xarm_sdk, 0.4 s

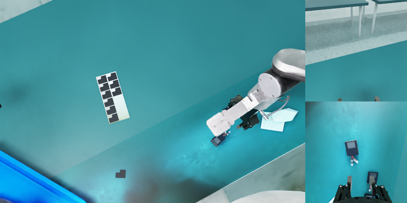R 275 -257 54, -3 19 -98, 99 13 0, 37. L 569 326 156, 79 -24 -57, -27 -96 2, 69. Camera 178 42 976, 25 -12 -96, -43 -90 0
right.set_servo_cartesian([274.7, -257.1, 54.1, -179.9, -11.3, 97.2])
right.set_gripper_position(451)
left.set_servo_cartesian([568.6, 325.7, 155.6, 177.8, -55.0, -14.0])
left.set_gripper_position(850)

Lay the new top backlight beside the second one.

right.set_servo_cartesian([260.3, -221.0, 55.9, -179.9, -11.2, 100.5])
right.set_gripper_position(465)
